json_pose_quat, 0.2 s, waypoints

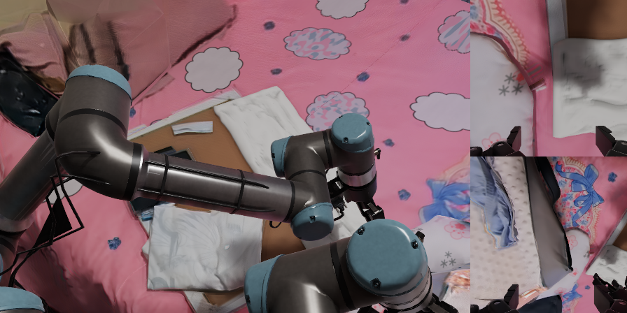R 377 -370 429, 48 -1 -88, -1 100 -1, 88. L 678 -141 128, 24 -9 -97, 38 93 0, 87. Camera -119 -480 1206, 50 46 -73, 67 -74 0
{"right": {"position": [0.377, -0.370, 0.429], "rotation": [0.248, -0.006, 0.969, -0.006], "gripper": 0.088}, "left": {"position": [0.678, -0.141, 0.128], "rotation": [0.125, 0.190, 0.974, -0.023], "gripper": 0.087}}

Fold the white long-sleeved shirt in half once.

{"left": {"position": [0.678, -0.140, 0.109], "gripper": 0.067}}
